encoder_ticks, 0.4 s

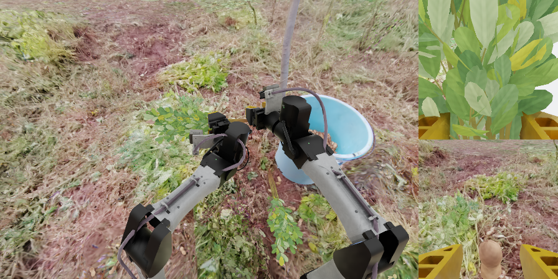R joints 14 89 97 -18 0 -3, 463 -93 439, 93 31 -18, 32 -95 4, 46. L joints -44 98 90 -1 -61 -97, 447 63 385, 92 37 -7, 8 -1 100, 48. Camera -106 78 876, 69 -1 -72, -2 -100 0
2206,3063,3151,1840,2050,2018,46,1543,3167,3068,2033,1351,949,48

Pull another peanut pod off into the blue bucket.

2207,3059,3161,1841,2047,2008,46,1543,3167,3068,2033,1351,949,12
